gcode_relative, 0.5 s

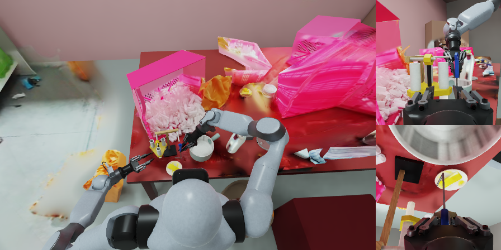R 449 27 157, -33 66 -67, -89 -45 0, 15. L 414 197 167, 49 -87 0, -87 -49 0, 38. Camera -115 19 1256, 56 -4 -83, -6 -100 0

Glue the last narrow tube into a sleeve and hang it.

T1 G91 G1 X5.8 Y2.2 Z-0.9 A-0.2 B-0.1 C0.6 S0.0
T2 G91 G1 X0.3 Y0.4 Z0.3 A0.0 B0.0 C0.0 S39.0
